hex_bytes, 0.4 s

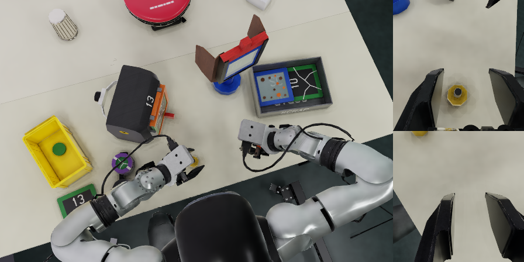R 125 880 183, -58 81 14, 24 0 97, 29. L -2 875 138, 72 56 42, 53 -4 -85, 46. Camera 955, 0 97 24, 100 0 0

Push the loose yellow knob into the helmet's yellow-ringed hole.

8997D28BD7F77C87FAA727CA7FD63B808B9C7F36F8
